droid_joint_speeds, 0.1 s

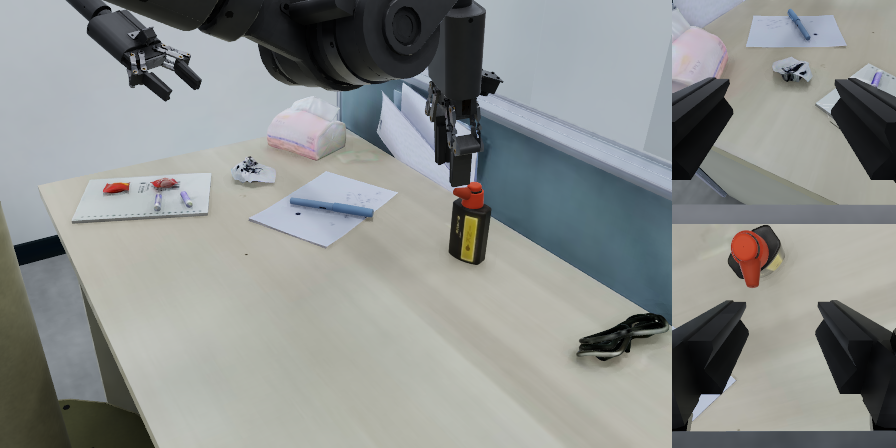R joints -27 88 72 -57 18 110 35, 574 -240 163, 11 3 -99, -34 -94 -7, 43. L joints -77 -36 96 -113 -104 48 67, 418 328 128, 37 -80 -47, -91 -41 -1, 60. Camera 64 -815 511, 44 75 -50, 86 -51 0

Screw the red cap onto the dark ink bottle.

[-0.13, -0.11, -0.01, -0.49, 0.12, 0.32, 0.12, 0.42, 0.00, 0.00, 0.00, 0.00, 0.00, 0.00, 0.00, 0.23]
